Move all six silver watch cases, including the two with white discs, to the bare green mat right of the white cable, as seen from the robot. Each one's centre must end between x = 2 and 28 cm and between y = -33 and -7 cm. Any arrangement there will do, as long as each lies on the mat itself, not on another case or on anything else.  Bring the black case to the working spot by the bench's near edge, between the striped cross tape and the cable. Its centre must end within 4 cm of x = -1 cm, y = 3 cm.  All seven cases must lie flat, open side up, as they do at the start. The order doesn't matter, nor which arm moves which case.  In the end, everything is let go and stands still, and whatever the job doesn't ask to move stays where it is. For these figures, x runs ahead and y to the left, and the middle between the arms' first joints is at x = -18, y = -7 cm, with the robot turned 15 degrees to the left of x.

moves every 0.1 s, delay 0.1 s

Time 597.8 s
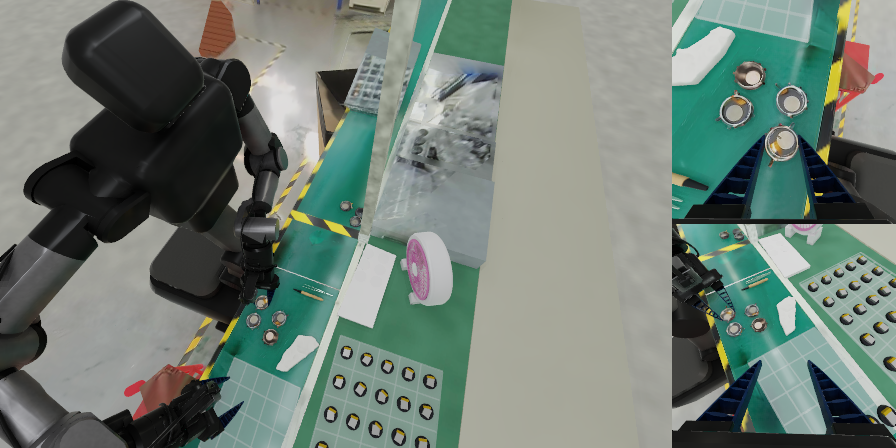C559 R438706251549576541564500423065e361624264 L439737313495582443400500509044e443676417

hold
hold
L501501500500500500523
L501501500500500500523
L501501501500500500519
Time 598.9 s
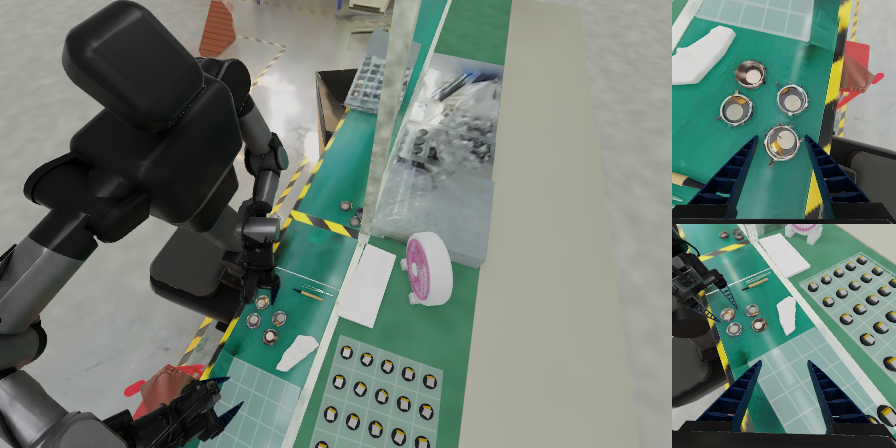C559 R438706251549576541564500423065e361624264 L439737314495582443400500509065e444676418

L510478510
L517479521500498500500e529493520
L528488534e533491533
L532494540500499498500
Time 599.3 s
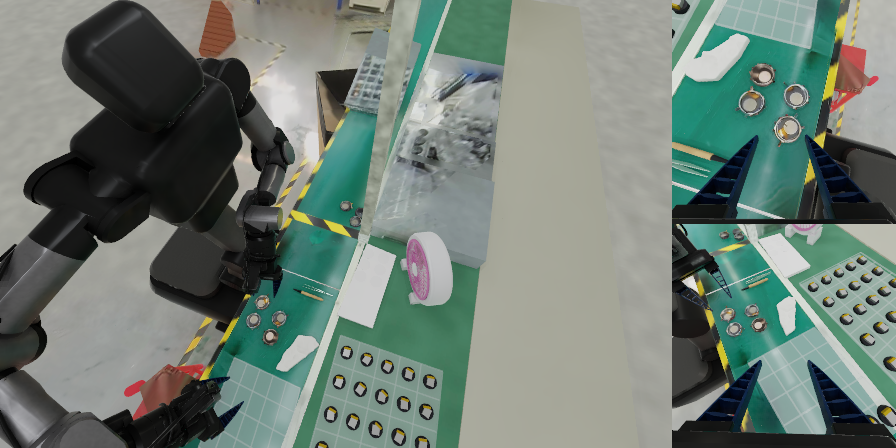C559 R438706251549576541564500423065e361624264 L444729320495582442400499508065e449675424

L538499548500496499500
L538501551500496500500
L540503553501495500500
L539502552501495500500
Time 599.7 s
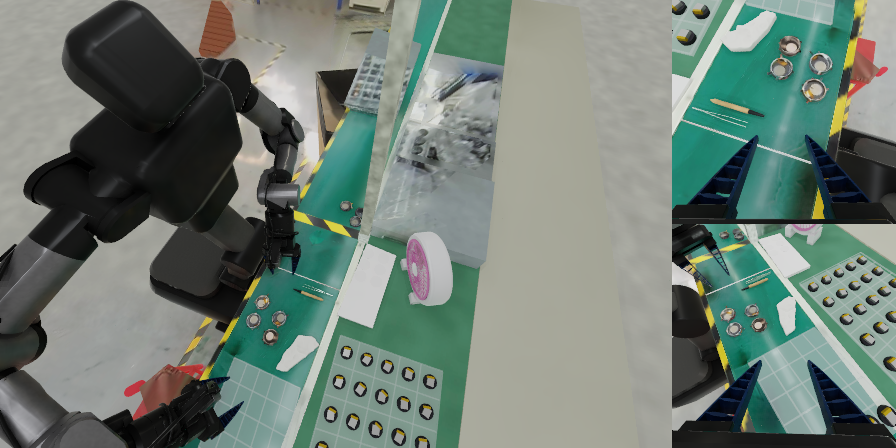C559 R438706251549576541564500423065e361624264 L458728339498582442400500504065e456670443

L539502552500495500500
L540502552500495500500e495480544
L540502554501494500500e493479540
L539502553501493501500
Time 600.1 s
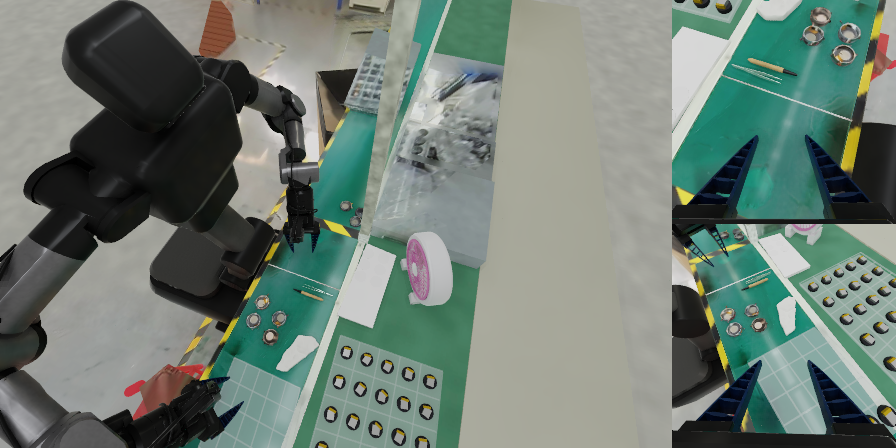C559 R438706251549576541564500423065e361624264 L474729360502581442400500498065e457661462

L540503553501495500500
L540503554501495499500
L540503555501494500500e496474525
L540503554501494500500e496478520
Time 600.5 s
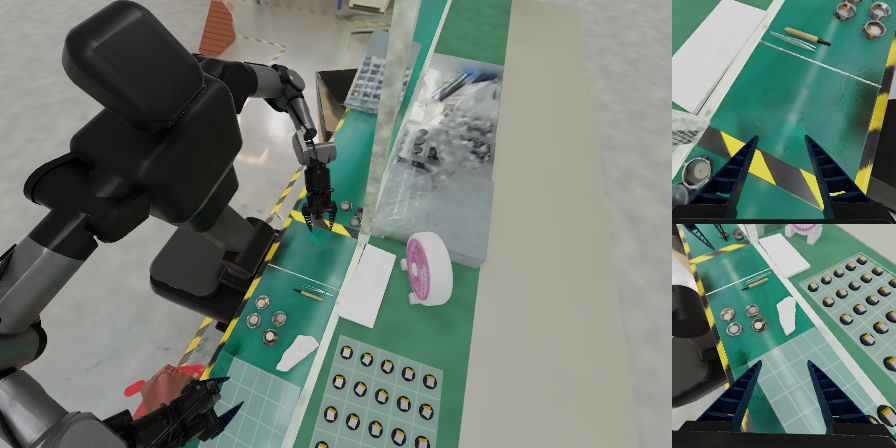C559 R438706251549576541564500423065e361624264 L489729381505581442400500491065e457649475

L538502551501495500500
L536502548501496500500
L531502541500496500500
L527502536500496500500
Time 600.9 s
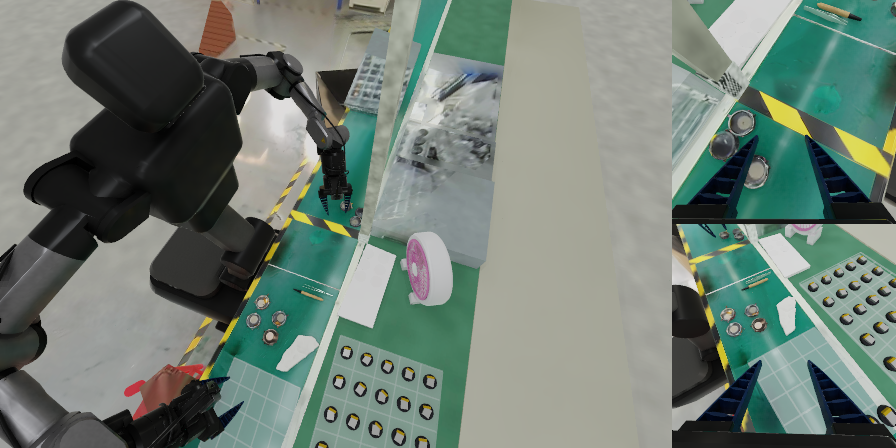C559 R438706251549576541564500423065e361624264 L504730401508581443401500486065e457642481

L520502529
L517501523
L509500513
L504500504e497504499
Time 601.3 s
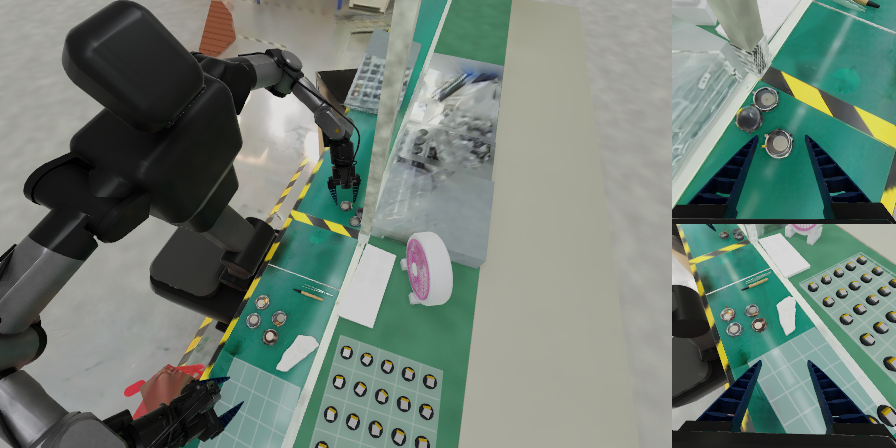C559 R438706251549576541564500423065e361624264 L511730412509582443401500483065e457640482

Le497504499
hold
hold
hold
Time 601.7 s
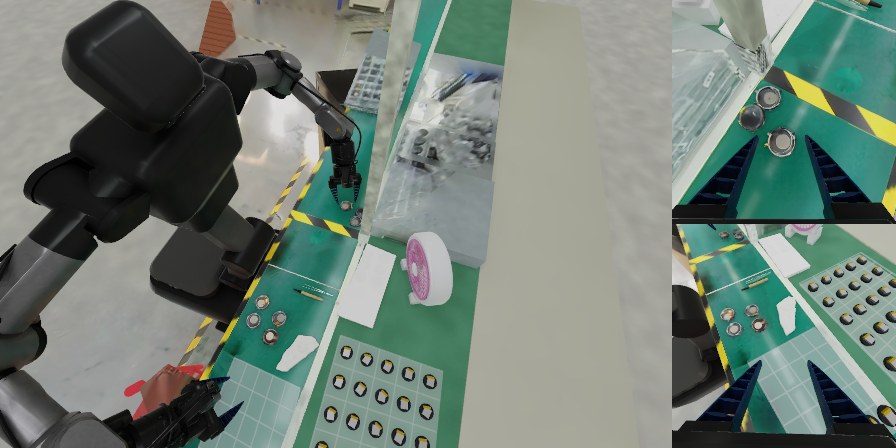C559 R438706251549576541564500423065e361624264 L512730412510582443401500483065e456642482

L500508501
L500515501
L499517500
L501514499
L501510499
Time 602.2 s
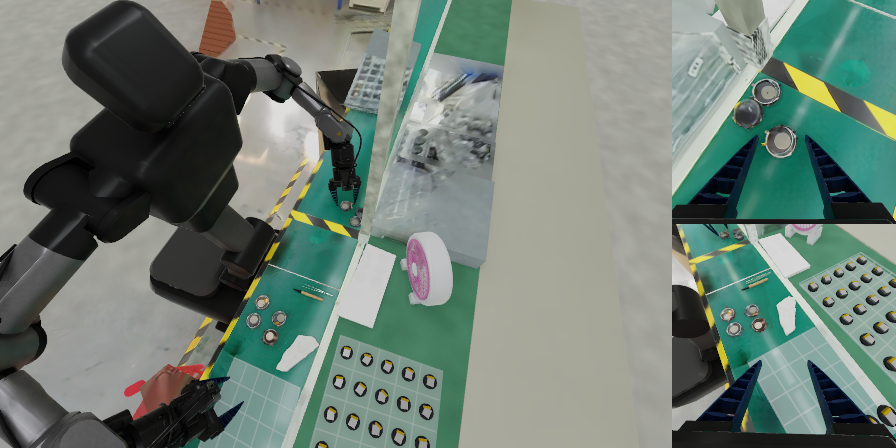C559 R438706251549576541564500423065e361624264 L511736413510582443401500483065e456645480

L501507498
L501503498
hold
hold
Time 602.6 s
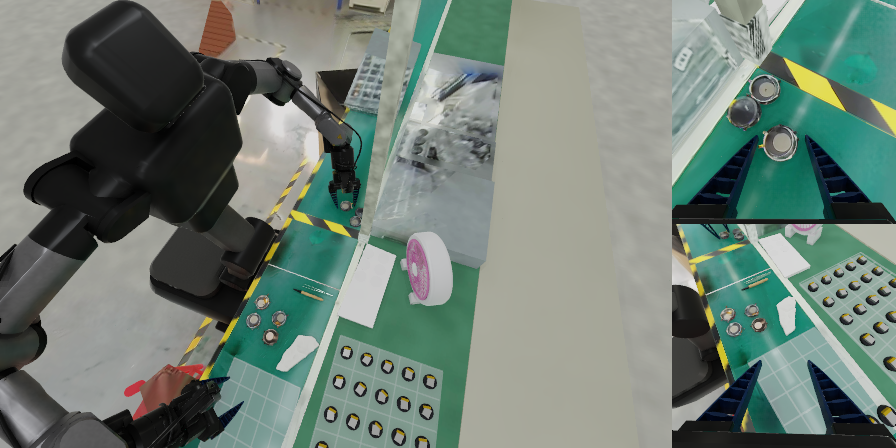C559 R438706251549576541564500423065e361624264 L511738412510582443401500483065e456646479

hold
hold
hold
hold
L500500500500500500460
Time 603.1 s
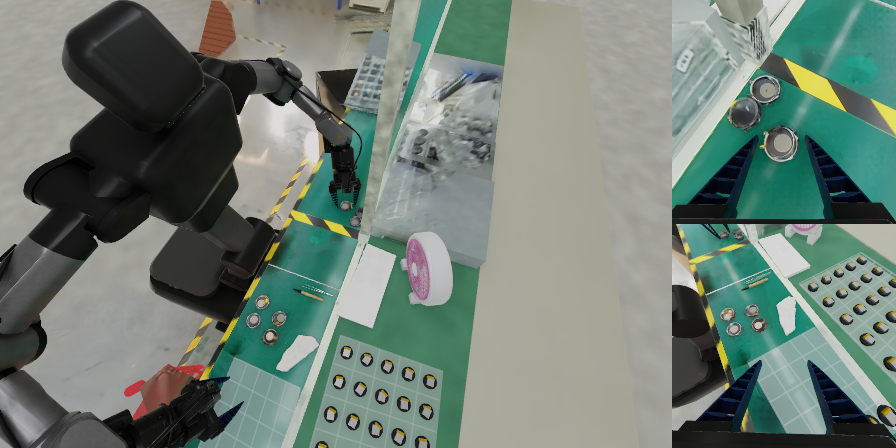C559 R438706251549576541564500423065e361624264 L512738412510582443401500483065e456646479

L500500500500500500460
L500500500500500500460
L500500500500500500460
L500500500500500500460
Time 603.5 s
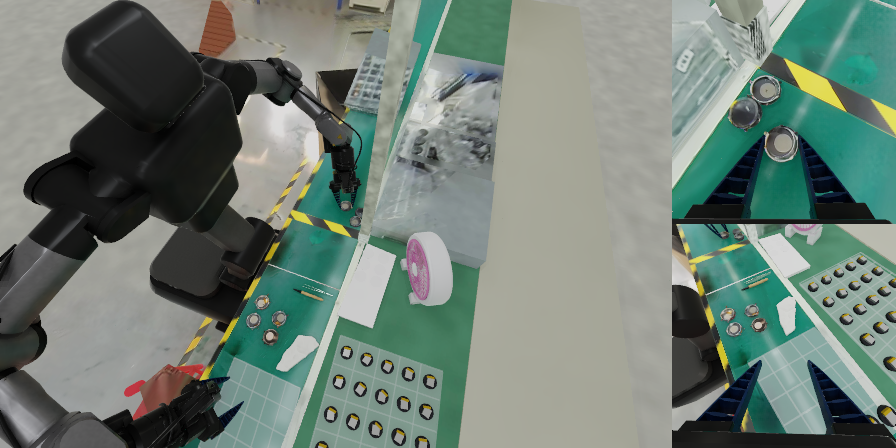C559 R438706251549576541564500423065e361624264 L512738412510582443401500483044e456646479

L500500500500500500460
L500491500
L499482499
L495478491
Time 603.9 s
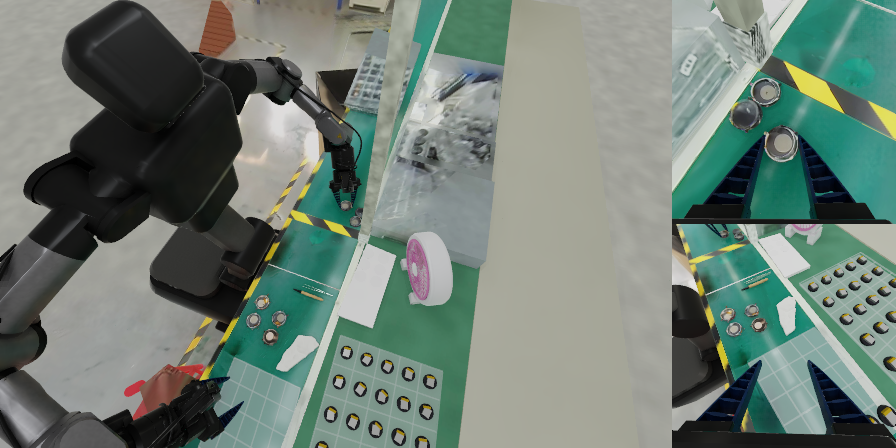C559 R438706251549576541564500423065e361624264 L512736412510581443401500483044e456645479

L489480483
L482486471500502500490
L477492464501503500490
L474495453500505500490
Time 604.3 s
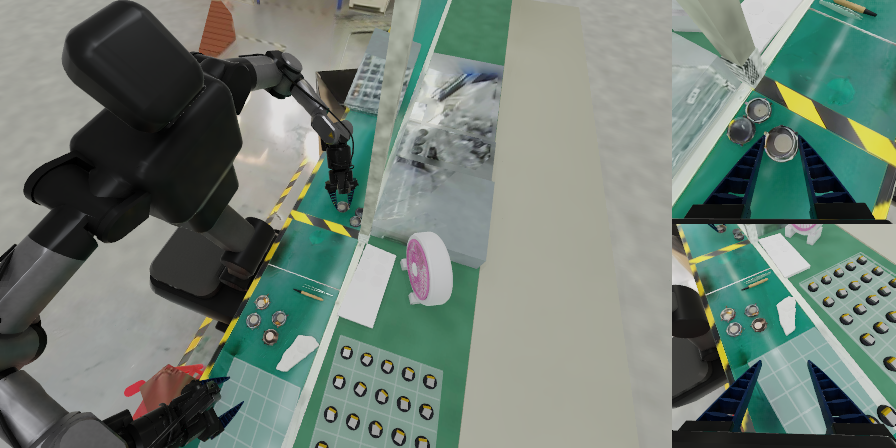C559 R438706251549576541564500423065e361624264 L507729403510582444401500483044e457642481

L472496447499505500490
L469498444499505500490e500530477
L468498442499506500490e498534472
L469497440498506500490
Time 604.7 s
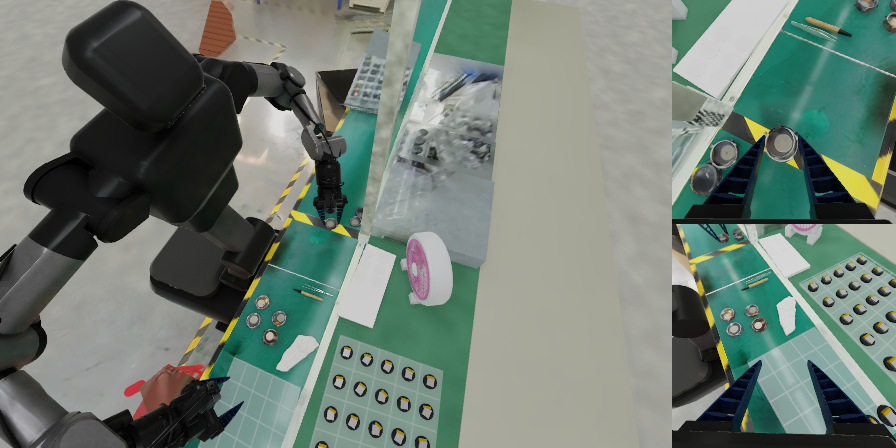C559 R438706251549576541564500423065e361624264 L496729382506583444401500489044e459650473

L470497441499506500490
L468498442499506500490
L468497442499506500490
L468497442499506500490
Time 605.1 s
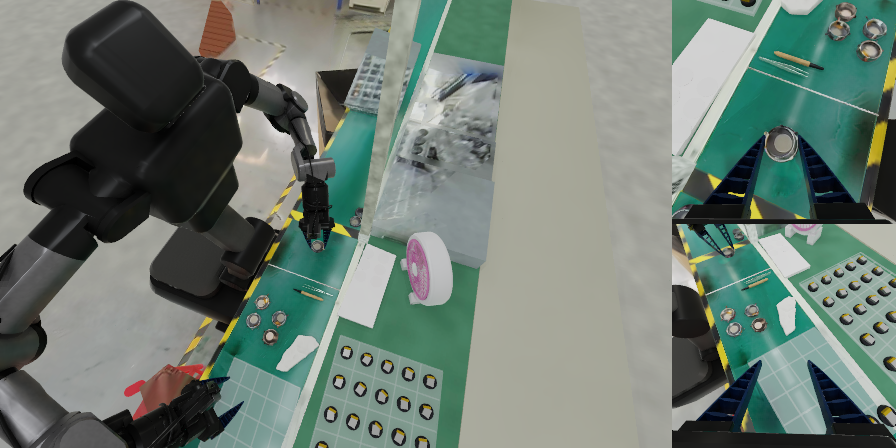C559 R438706251549576541564500423065e361624264 L483728359502582443400500497044e460662458

L469498442499506500490e494523449
L469499445500505500490e491520449
L470499446500504501490
L474500452500504500490
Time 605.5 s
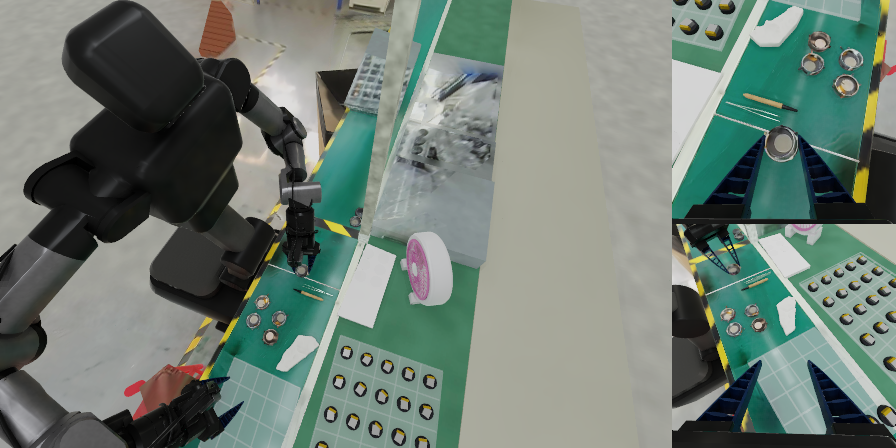C559 R438706251549576541564500423065e361624264 L471728336498582443400500504044e458670438

L476502457500503500490
L480508465
L483512471500502500490
L490517483e504496485
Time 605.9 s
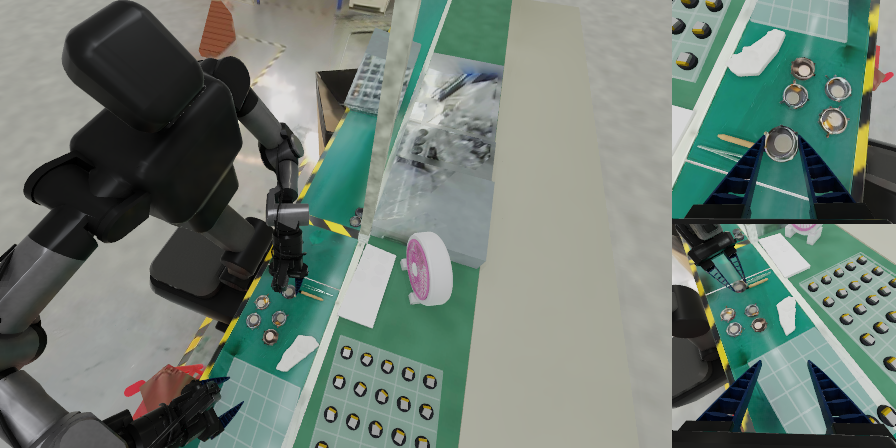C559 R438706251549576541564500423065e361624264 L462730319495582443400500508044e457672423

L495518491e507495492
L500516499
L500512501
L499506500
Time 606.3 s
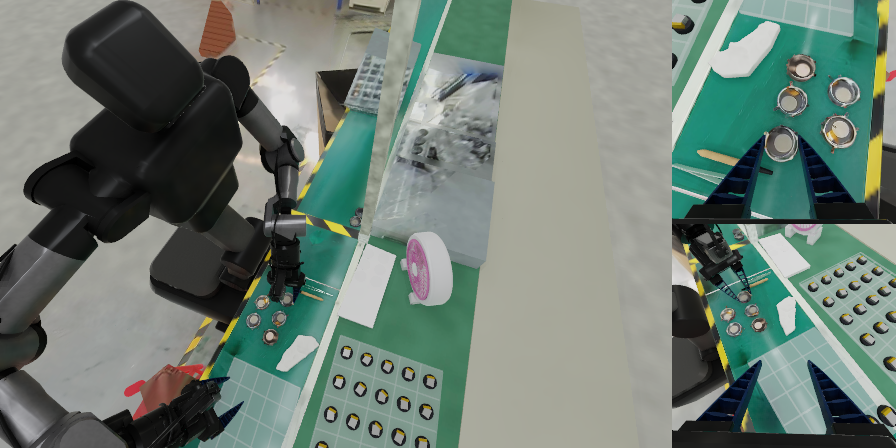C559 R438706251549576541564500423065e361624264 L460737315495582443400501509044e458671418

L498502501e505498501
L498501500e505498501
hold
hold
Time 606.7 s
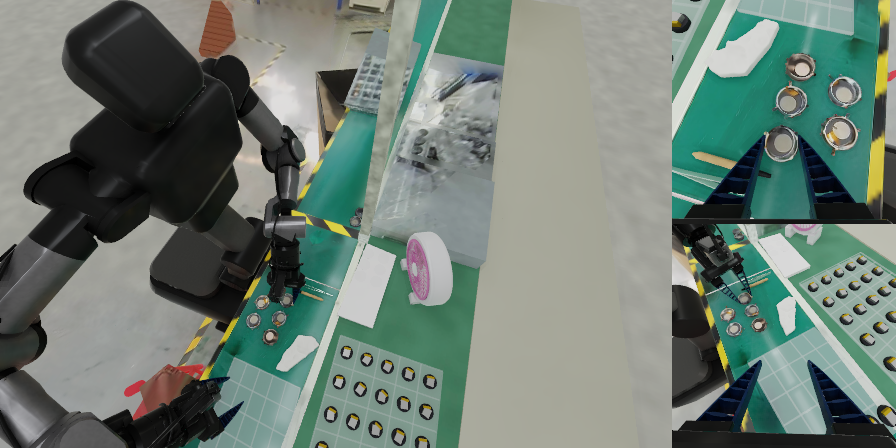C559 R438706251549576541564500423065e361624264 L460738315495582443400500509044e458671418

hold
L500501501500500500523
L500501501500500500523
L500501502500500500519
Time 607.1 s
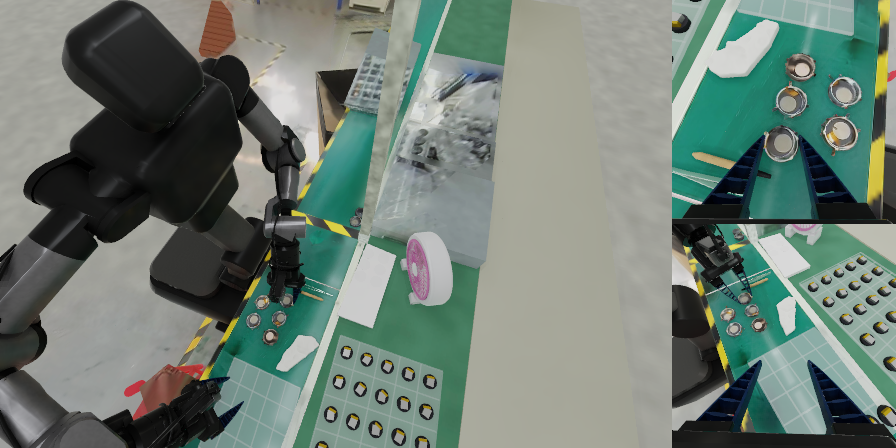C559 R438706251549576541564500423065e361624264 L460738315495582443400500509054e458671418

hold
hold
hold
hold
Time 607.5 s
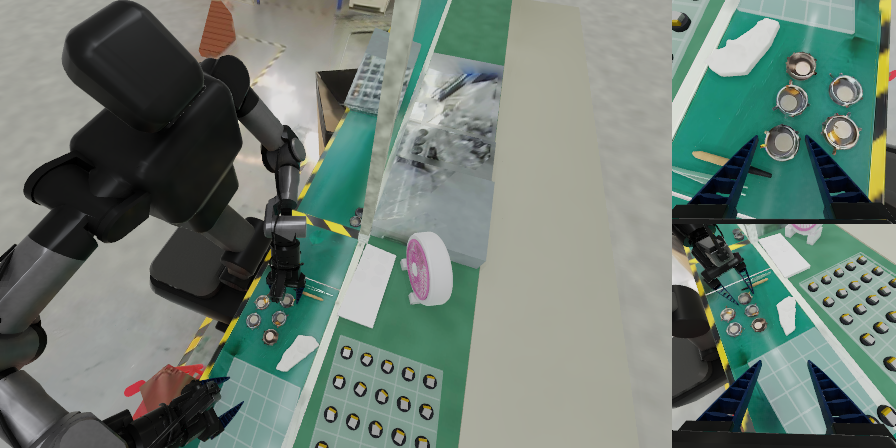C559 R438706251549576541564500423065e361624264 L460738315495582443400500509065e459670419

L501489501
L501479502
L509477515499499500500
L516480529
L523490545499496500500e511493547
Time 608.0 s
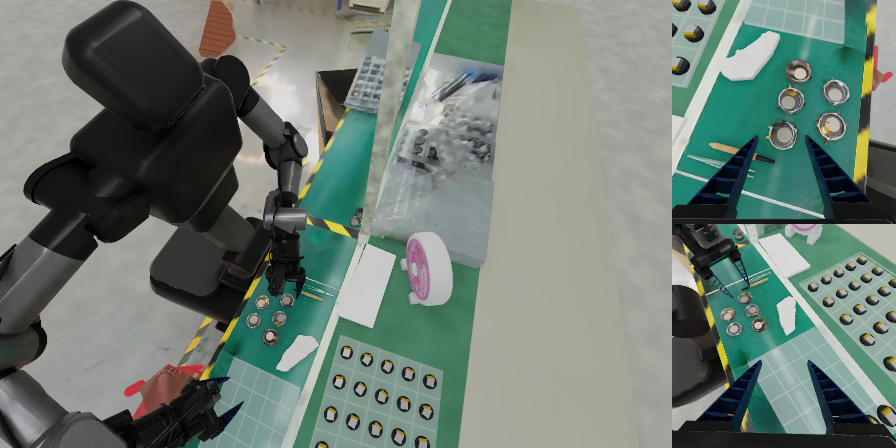C559 R438706251549576541564500423065e361624264 L462731320495581442400500509065e461669424

L525494551497496500500
L528500559498495500500
L530501561497494500500
L530502562497494500500
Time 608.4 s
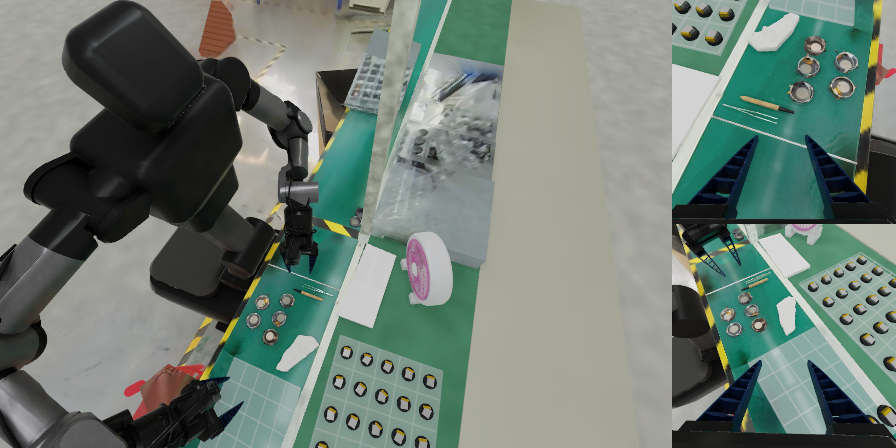C559 R438706251549576541564500423065e361624264 L472728341499579439400501503065e463665446

L530503563497494500500e484480556
L531502562496493500500e482477550
L531503563497492501500
L538503560498493500500
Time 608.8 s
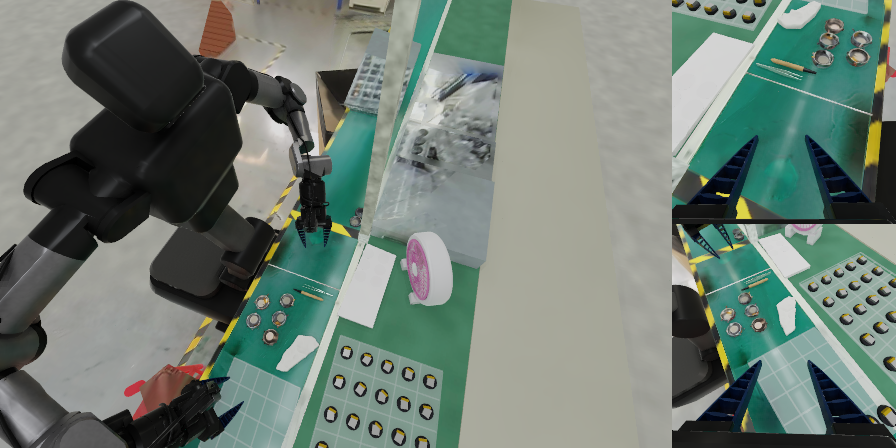C559 R438706251549576541564500423065e361624264 L484729366504575434400501495065e458656468

L543503556497493500500
L550503546497493500500e500485512
L553503538498494500500e500500500
L550500523498495500500
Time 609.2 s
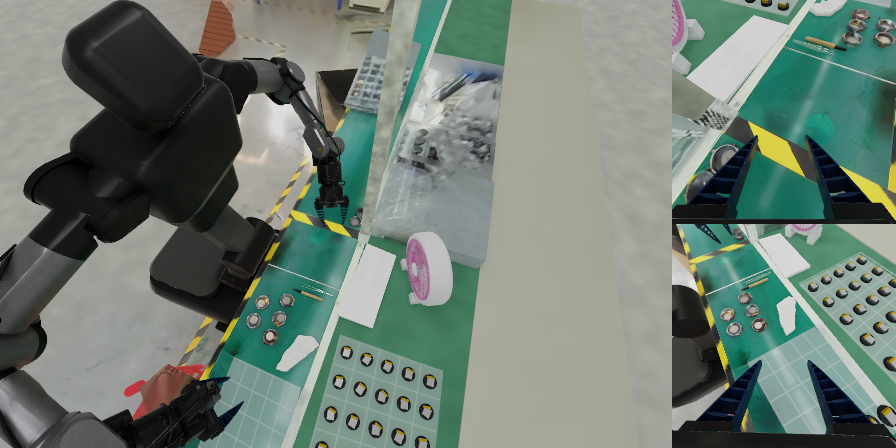C559 R438706251549576541564500423065e361624264 L502730387509572431401501488065e459646477

L546500514498496501500
L538498505498497500500
L531498503
L516498500
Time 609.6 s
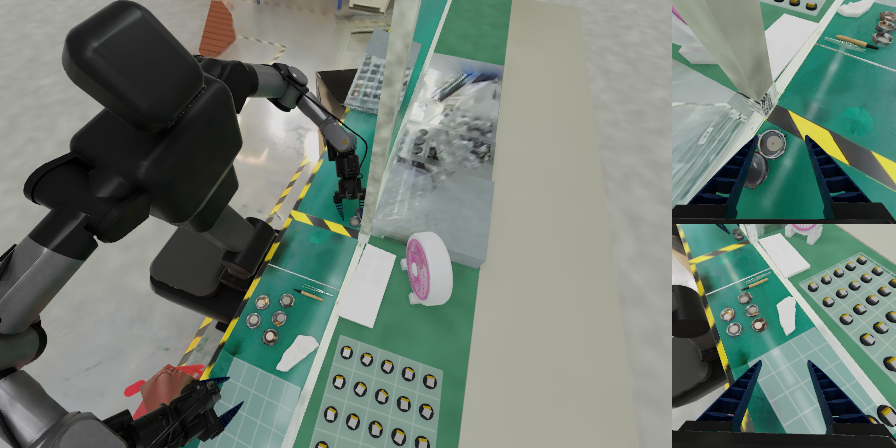C559 R438706251549576541564500423065e361624264 L518730393512571431401500483065e461649473

L507498498
L501499498
L501499498
L501499498
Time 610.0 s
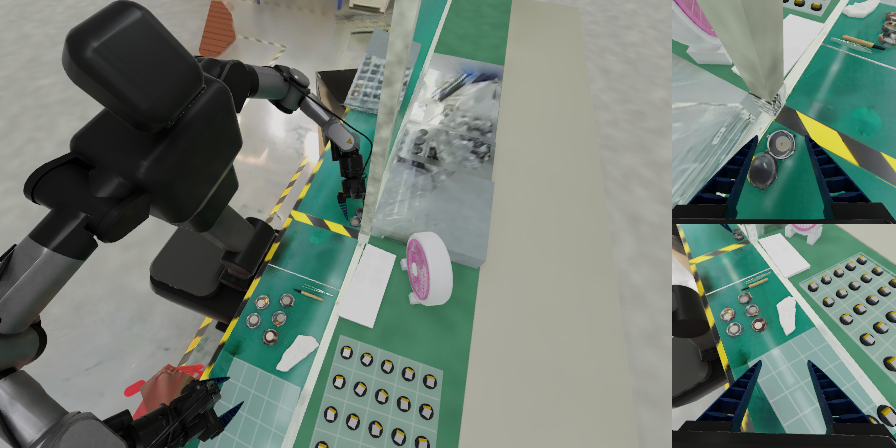C559 R438706251549576541564500423065e361624264 L521730393512571430401500483065e463649471

L501499498
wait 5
L500507500
L500515500
L499517500
L499514499
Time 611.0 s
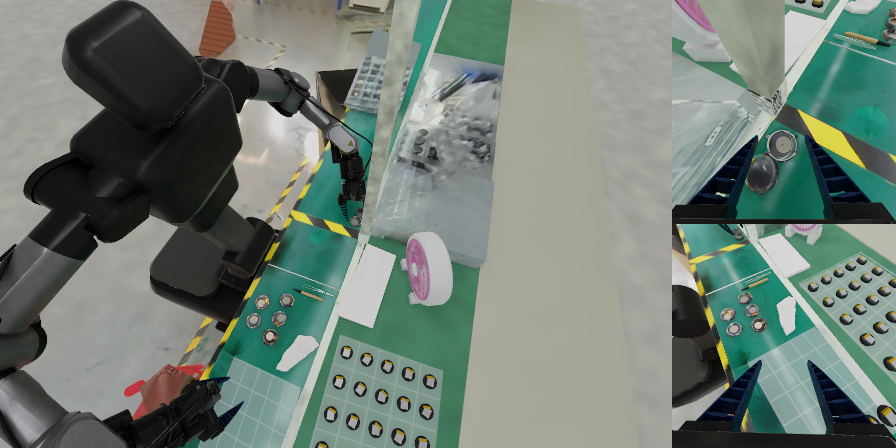C559 R438706251549576541564500423065e361624264 L521734393512571430401500483065e463651470

L499511499
L499508500
L500504500
hold
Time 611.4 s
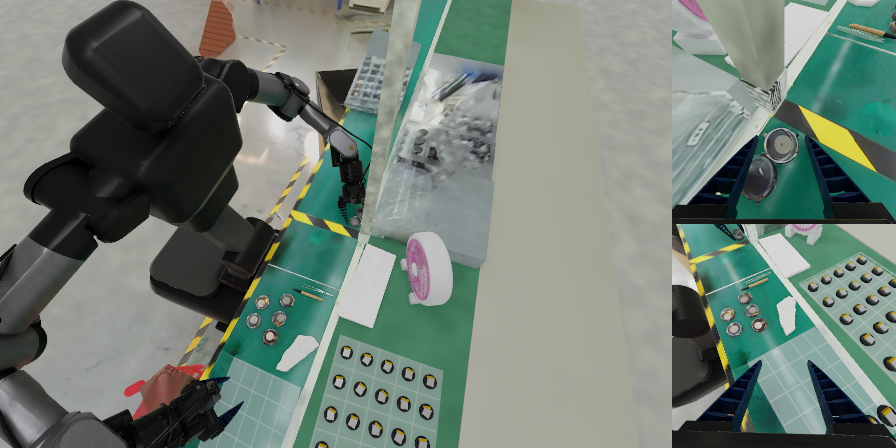C559 R438706251549576541564500423065e361624264 L521738393512571430402500483065e463654467

hold
hold
hold
L499501500500500500460
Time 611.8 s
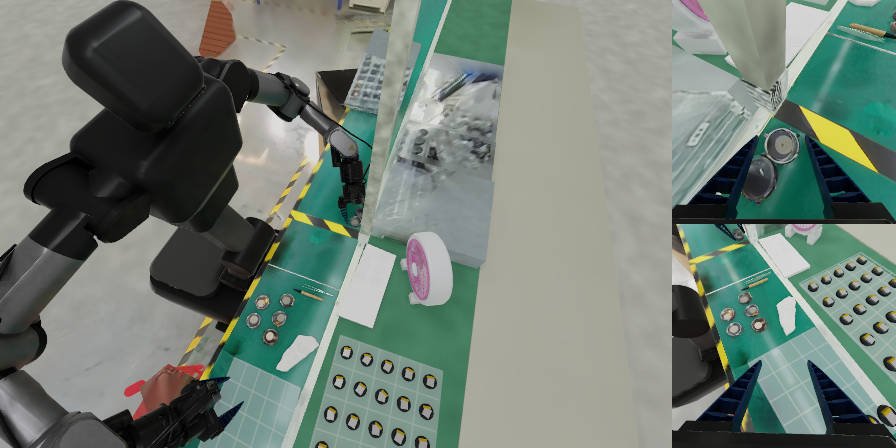C559 R438706251549576541564500423065e361624264 L521738393512571430402500483065e463654467

L499501500500500500460
L499501501500500500460
L499500501500500500460
L499501501500500500460
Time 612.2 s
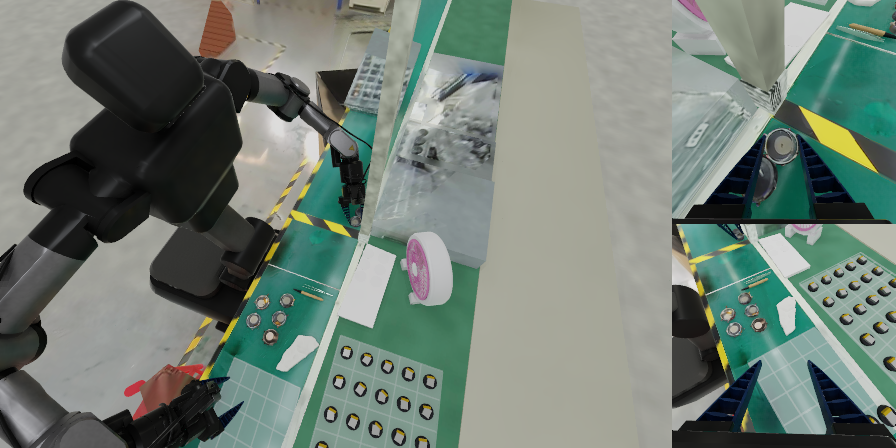C559 R438706251549576541564500423065e361624264 L521738393512570430401500483043e463654467

L500501501500500500460
L499491501
L499481501
L489478499
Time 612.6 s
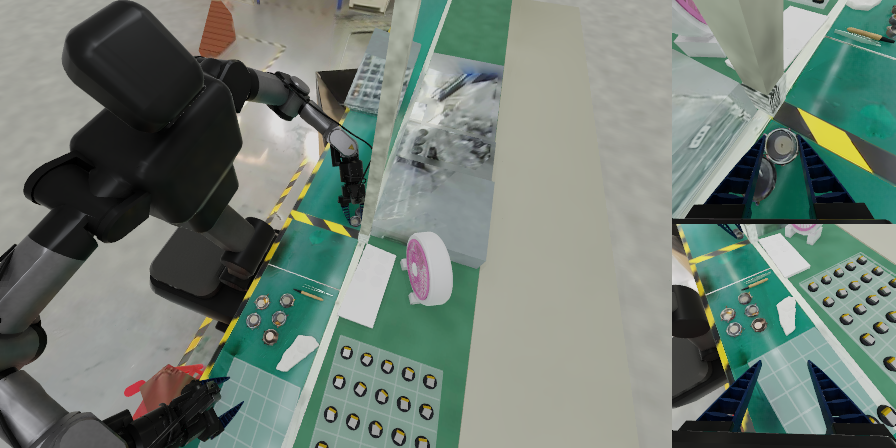C559 R438706251549576541564500423065e361624264 L521735392512570430401500483043e462652469

L478479497
L462488493501503500490
L453495491501504500490
L446500480500505501490
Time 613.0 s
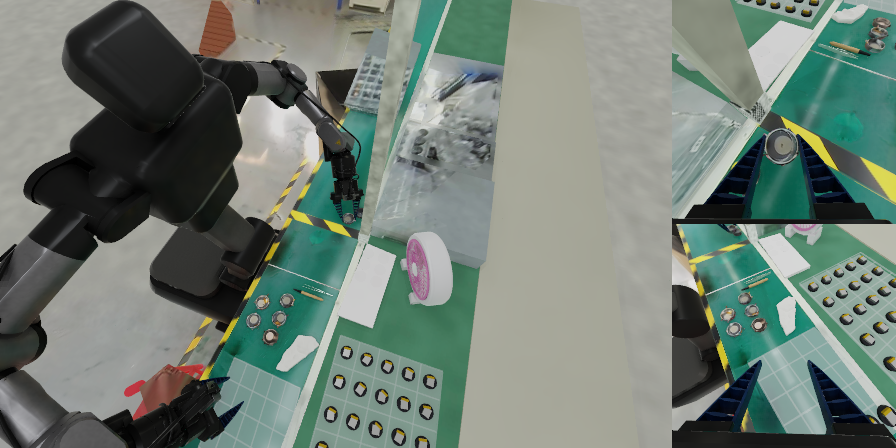C559 R438706251549576541564500423065e361624264 L511728390512570430401501484043e460647476

L445501472500505501490
L446500462500506500490e487516496
L448500457500507500490e484526488
L451498451499506500490
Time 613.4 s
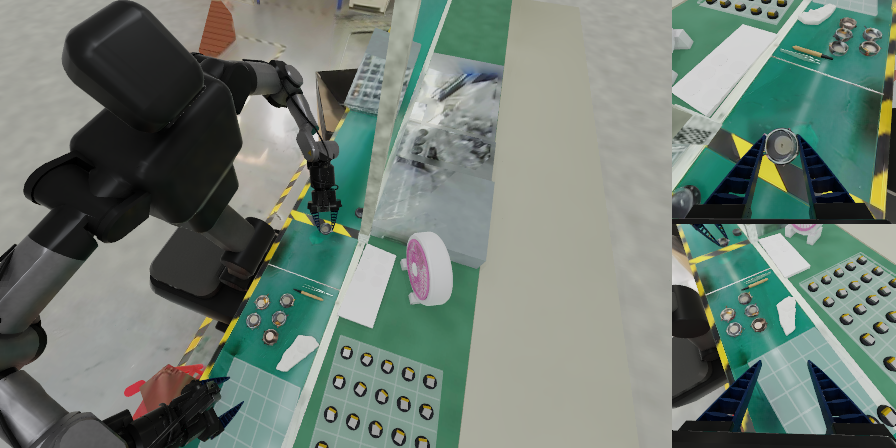C559 R438706251549576541564500423065e361624264 L490728377506571430400500491043e455650476

L453498450499506500490
L453498449499506500490
L454498449499506500490
L455497449498506500490
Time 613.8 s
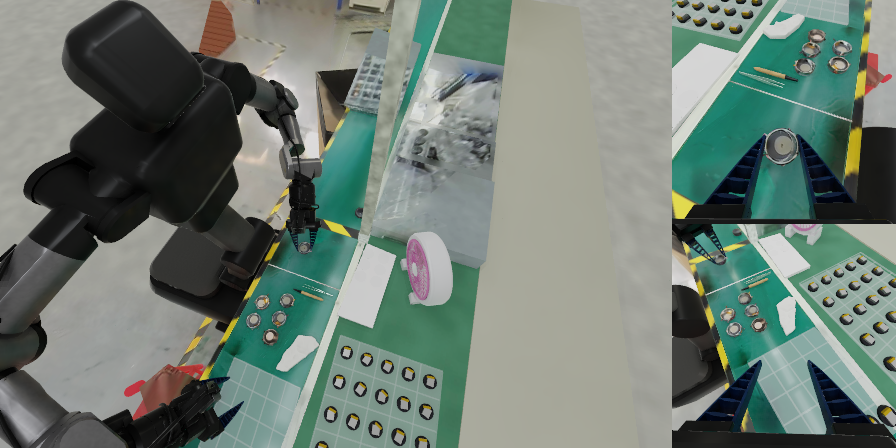C559 R438706251549576541564500423065e361624264 L471729357501571430400500500043e449663465

L456497451499505501490e477529459
L460500456499504501490e475525460
L463502460499503501490
L469509468
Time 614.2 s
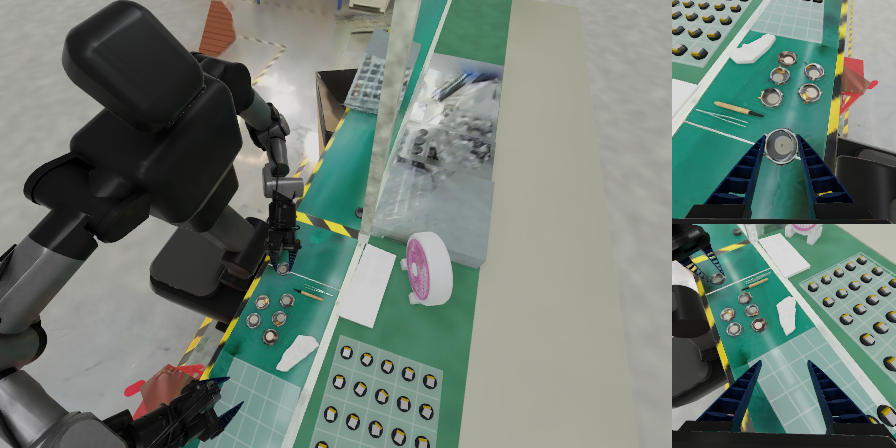C559 R438706251549576541564500423065e361624264 L454728337496571429400500506043e442674450

L473510471500502500490
L482516483
L490519490
L496518497
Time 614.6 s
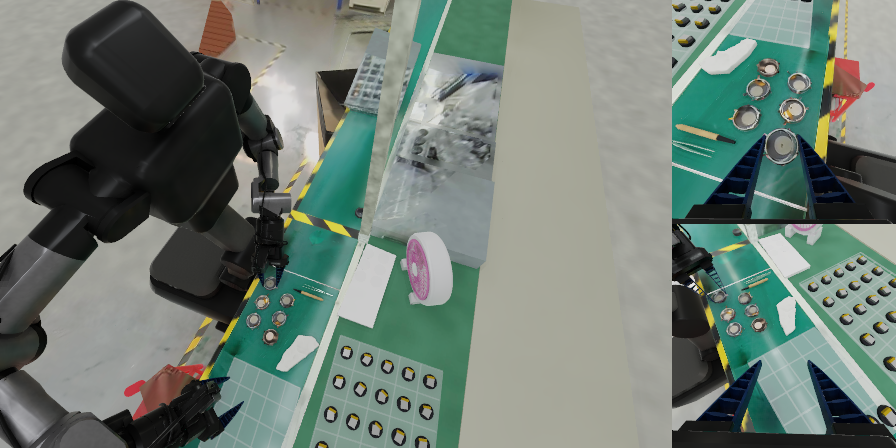C559 R438706251549576541564500423065e361624264 L445733327494570429400500509043e437677440

L498512499
L499506501e506499501
L499502501e506499502
L501501502
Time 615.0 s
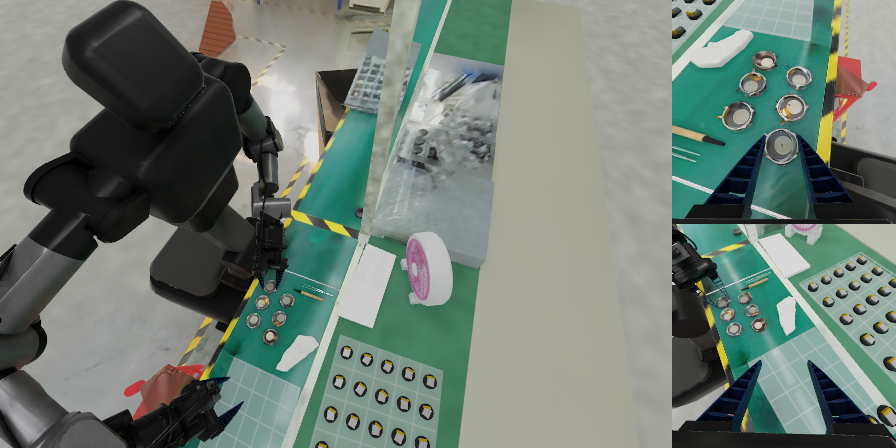C559 R438706251549576541564500423065e361624264 L444737327494570429400500508043e437677439

L501501501
L501501501
L501501502
L501501502
L501501501
L501501501
L501501502
L501501502
L501501501
L501501502
L501501502500500500523
L501501501500500500523
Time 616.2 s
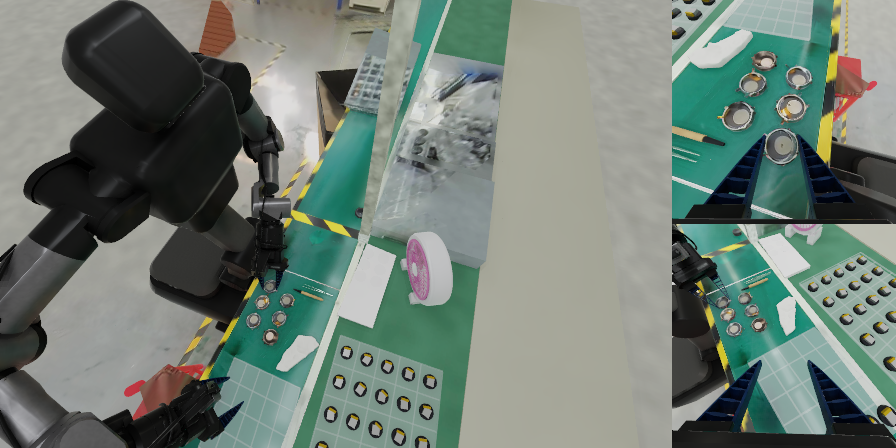C559 R438706251549576541564500423065e361624264 L444737327494570429400500509044e438677439

L501501501500500500520
hold
hold
hold
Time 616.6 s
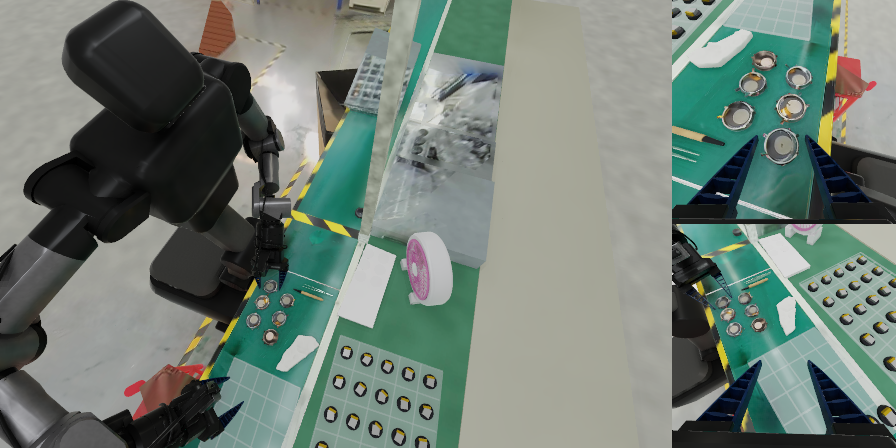C559 R438706251549576541564500423065e361624264 L444737327494570429400500509065e438677439

hold
L501491502
L502480503
L512477513500498500500
L520481525501497500500
L529489539502495500500
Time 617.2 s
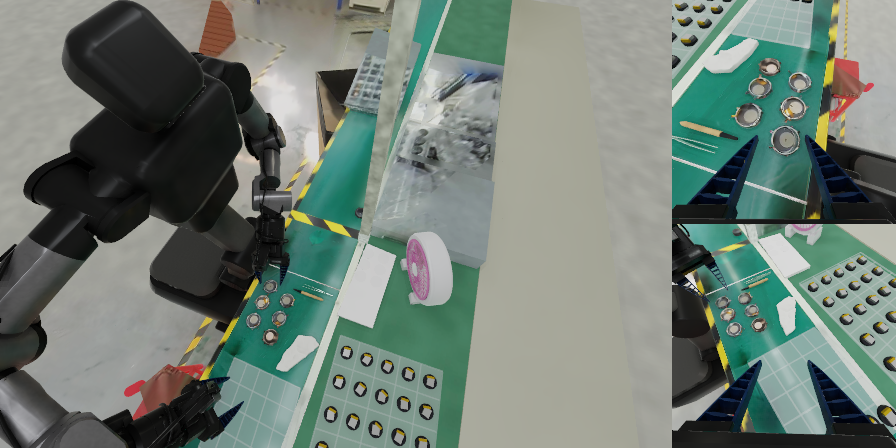C559 R438706251549576541564500423065e361624264 L447730331494571430400500508065e439676444

L533493545502493500500
L538499552503490500500
L539500554502489501500
L539502556503488501500
